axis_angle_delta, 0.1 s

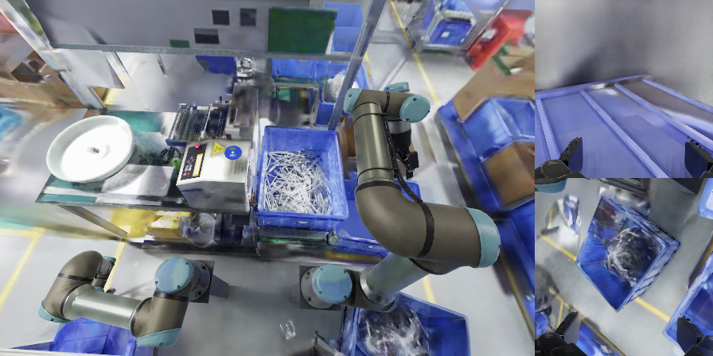R 386 -529 1031, -56 -30 -77, 74 23 -63, 87. L -174 791 194, -43 -47 -77, -3 -85 53, 88. Camera -82 -46 1798, 48 2 -88, 5 -100 1

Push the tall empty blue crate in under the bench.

right position: 0.0 0.0 0.0; gripper: 8.8
left position: 0.2 -0.1 0.4; rotation: -0.09 0.66 0.74 0.1; gripper: 8.7
